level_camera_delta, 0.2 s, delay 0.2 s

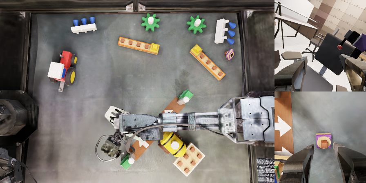R -35 827 -9, 0 100 1, -82 0 57, 36. L -274 655 -329, 51 -15 -85, -78 -51 -37, 64. Camera 861, 0 99 12, 100 1 0

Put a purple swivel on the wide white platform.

R497501499500499501464 L500500500500500500501
